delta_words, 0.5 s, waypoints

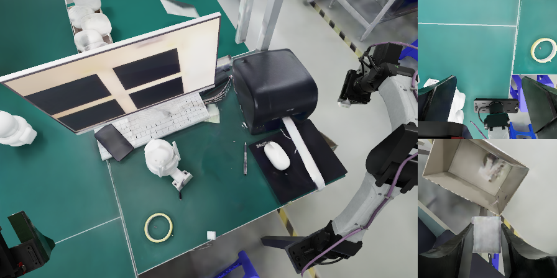R 509 707 460, 15 88 45, 96 -2 -29, 33. L -360 503 -33, -18 89 42, 92 0 39, 87. Camera 806, 1 92 39, 100 -1 0

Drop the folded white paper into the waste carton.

R right 1 up 9 away 10 tipaway 3 ccw 2 close 11 L right 0
